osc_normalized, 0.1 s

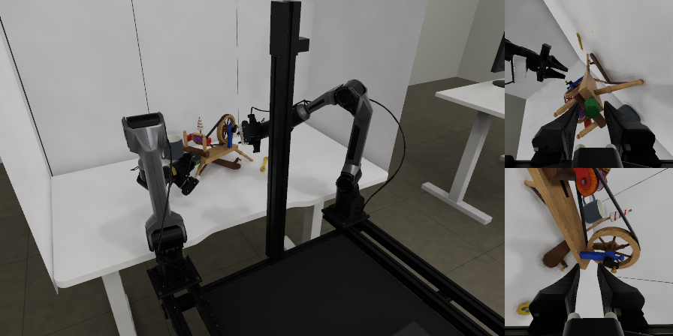R 383 -94 141, 80 36 -49, 56 -12 82, 28. L 342 112 104, 57 -80 -18, 38 45 -81, 41. Camera -711 420 705, 77 -40 -50, -46 -89 0

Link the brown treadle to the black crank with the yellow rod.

[-0.008, -0.054, -0.060, -0.139, 0.075, 0.090, 0.45, 0.000, 0.000, 0.000, 0.000, 0.000, 0.000, 0.17]
